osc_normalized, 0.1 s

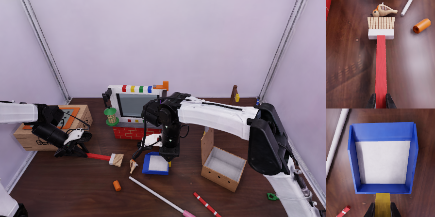R 255 -25 93, 3 5 -100, 100 -4 3, 20. L 285 302 67, -3 -65 -76, -100 6 -1, 13. Camera -158 -20 663, 77 2 -64, 2 -100 -1

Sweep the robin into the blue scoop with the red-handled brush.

[0.006, 0.007, -0.005, 0.000, 0.000, 0.000, 1.00, -0.002, 0.000, 0.002, 0.000, 0.000, 0.000, 1.00]
